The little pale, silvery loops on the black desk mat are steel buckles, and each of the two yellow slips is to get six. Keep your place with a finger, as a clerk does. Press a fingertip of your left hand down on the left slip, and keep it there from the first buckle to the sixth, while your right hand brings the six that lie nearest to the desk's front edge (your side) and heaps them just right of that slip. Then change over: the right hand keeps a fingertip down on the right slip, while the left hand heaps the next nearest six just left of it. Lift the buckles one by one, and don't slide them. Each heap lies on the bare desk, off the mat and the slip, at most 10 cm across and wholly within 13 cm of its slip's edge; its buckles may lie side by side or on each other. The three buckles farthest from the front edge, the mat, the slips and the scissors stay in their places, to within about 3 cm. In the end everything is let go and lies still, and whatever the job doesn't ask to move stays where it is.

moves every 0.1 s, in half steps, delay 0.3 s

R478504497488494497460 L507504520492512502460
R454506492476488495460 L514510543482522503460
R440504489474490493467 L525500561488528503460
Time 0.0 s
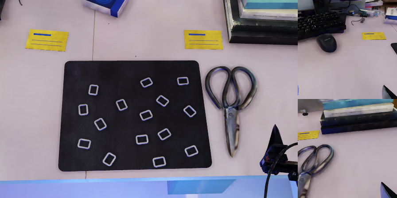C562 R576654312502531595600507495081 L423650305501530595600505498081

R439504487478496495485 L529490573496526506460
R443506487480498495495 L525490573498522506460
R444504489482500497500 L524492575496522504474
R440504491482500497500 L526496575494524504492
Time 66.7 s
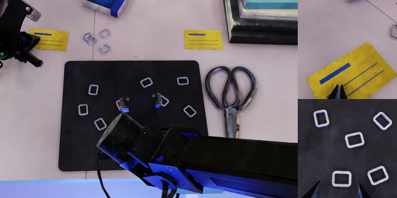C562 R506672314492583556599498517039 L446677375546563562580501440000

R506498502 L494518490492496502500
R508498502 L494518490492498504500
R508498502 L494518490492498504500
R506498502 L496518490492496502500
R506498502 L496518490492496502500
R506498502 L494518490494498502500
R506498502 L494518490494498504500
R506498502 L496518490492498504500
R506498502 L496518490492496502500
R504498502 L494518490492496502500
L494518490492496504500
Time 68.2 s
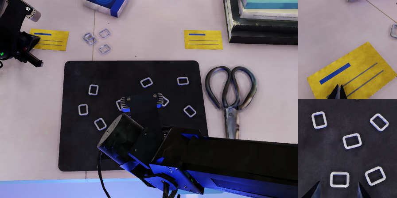C562 R507671314493582557599497516039 L446677375546563562580501440000

L494518490492498504500
L494518490492498504500
L494518490492496502500
L497518488492496502500
L496518490494498502500
R500506502 L494518490492498504500
R498512504 L496518490492498504500
R498514506 L497518488492496502500
R500518504498502500500 L494518490492496502500
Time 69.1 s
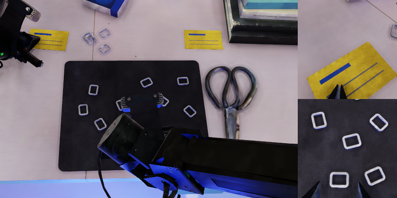C562 R507671314493581558599497516039 L446677375546563563580501440000

R500520502 L494518490492496504500
R500520502 L494518490492498504500
R500516502 L494518490492496504500
R500512500 L494518490492496502500
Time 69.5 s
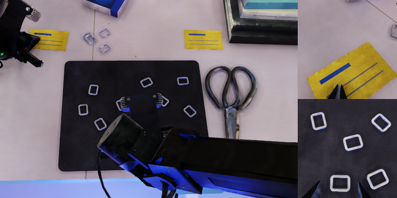C562 R506673315493581558599498515039 L446677375546563563580501440000

R500512498 L494518490492496502500
R500514498 L494518490492498504500
R500514498 L494518490492498504500
R500500500500500500500 L494518490492496502500
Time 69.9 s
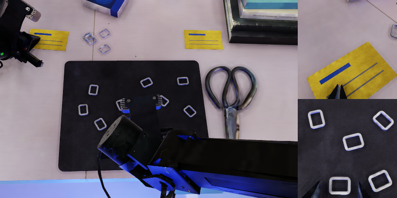C562 R506675315493581558599498515039 L446677375546563563580501440000

R500500500 L497518488492496502500
L496518490492498502500
L494518490492498504500
R500502500500500500460 L496518490492498504500
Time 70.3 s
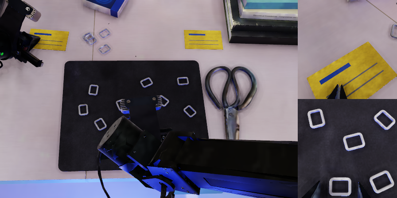C562 R506676315493581558599498515039 L446677375546563563580501440000

R502502500500500500460 L496518490492496502500
R500502500500500500475 L494518490492496502500
R500502500500500500477 L494518490492496504500
R500502500500500500477 L494518490494498504500
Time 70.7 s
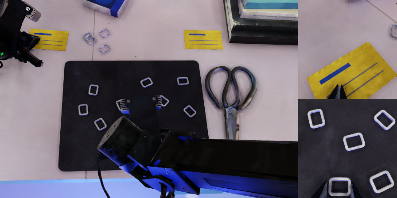C562 R506676315493581558599498515024 L446677375546563562580501440000

R500502500500500500477 L494518490492498504500
R500502500 L494518490492496502500
L495518488492496502500
L496518490492498502500
L496518490492498504500
L496518490492498504500
L494518490492496502500
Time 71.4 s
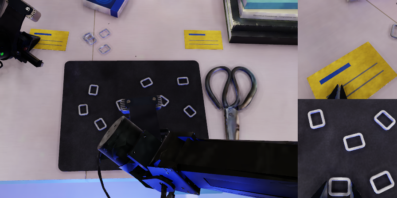C562 R506676315493581558599498515024 L446677375546563563580501440000

L494518490492496502500
L494518490492498502500
L494518490494498504500
L496518490492496504500
L494518490492496502500
L494518490492496502500
R500488498 L494518490494498504500
R500476498 L494518490492498504500
R493462524498494498490 L496518490492496502500
R482454551500490500490 L496518490492496502500
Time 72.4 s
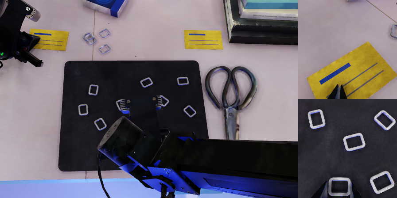C562 R506676315493581558599498515024 L446677375546563563580501440000

R475466565500488500490 L494518490492496502500
R477484567498488498490 L494518490492498504500
R475492567496488498490 L494518490494498504500
R480492543498490500490 L496518490492498502500
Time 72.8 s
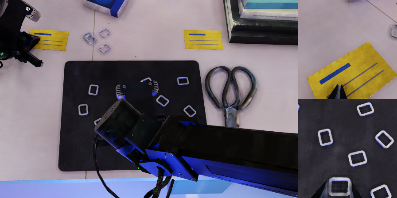C562 R503668324491581558598499517024 L446677375546563563580501440000

R480494543498490500490 L496518490492496502500
R475494557498488500490 L497518488492496502500
R471492569500488502490 L494518490492498504500
R482494547500492500490 L494518490492498504500
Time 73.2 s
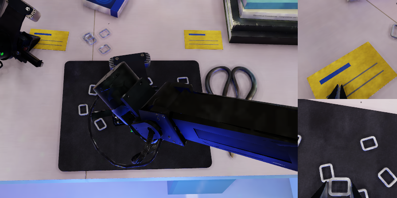C562 R499668335488582556597498523024 L446677375546563563580501440000

R482496547498492500490 L494518490492496502500
R473496555498488500490 L497518488492496502500
R473494569500488502490 L496518490492498502500
R484496547500492500490 L494518490492498504500
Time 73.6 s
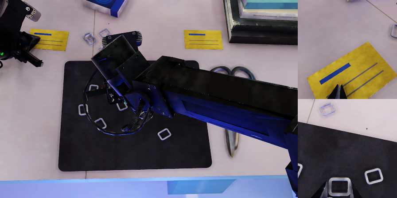C562 R495668346486582556596498527024 L446677375546563563580501440000

R482498545498492500490 L497518488492498504500
R473498557498488500490 L496518490492496502500
R471498567498488502490 L494518490492496502500
R482498545498490500490 L494518490492496504500
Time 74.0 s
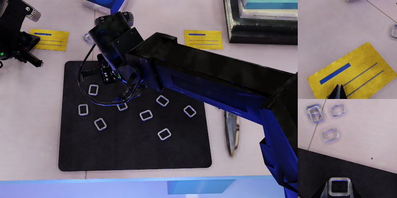C562 R491669358484582555595498531024 L446677375546563562580501440000

R484502543498490500490 L494518490494498504500
R478502549500490500490 L494518490492498504500
R478504551500490502490 L494518490492496502500
R484502541498492500490 L495518488492496502500
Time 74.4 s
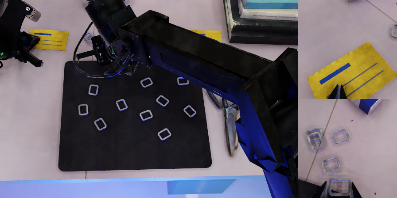C562 R488670368482583554594498535024 L446677375546563563580501440000

R487498527498494500490 L496518490492498502500
R489502517500492502490 L496518490492498504500
R491508514500492502490 L494518490492498504500
R491506516500494502490 L494518490492496502500
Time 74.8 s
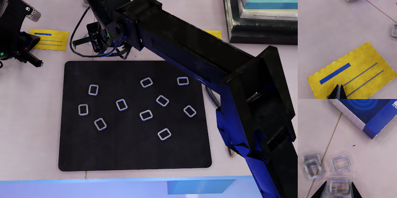C562 R485672377480583553593498538024 L446677375546563563580501440000

R491502516500494502490 L496518490492496502500
R491500512500494502490 L496518490492498502500
R494502510500494502490 L494518490494498504500
R494502510500494502490 L496518490492498504500
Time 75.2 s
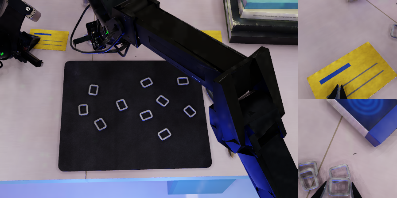C562 R484675379479583552592498540024 L446677375546563562580501440000

R494502508500494502490 L496518490492496502500
R496502504500496502514 L494518490492496502500
R498502500498496502508 L494518490494496502500
R498502498498496502505 L494518490494498504500
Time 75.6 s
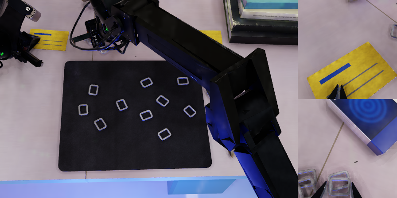C562 R484675381478582552591498542024 L446677375546563562580501440000

L496518490492498504500
R498496500 L496518490492496502500
R498496498 L495518488492496502500
R498496498 L494518490492496504500
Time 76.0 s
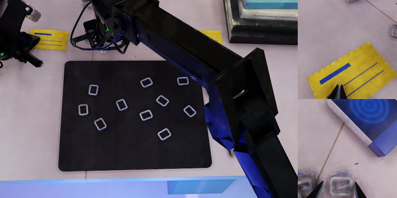C562 R483676381477583552591499542031 L446677375546563563580501440000

R498496498 L494518490492498504500
R498496498 L494518490492496504500
L494518490492496502500
R498496498 L494518490492496502500
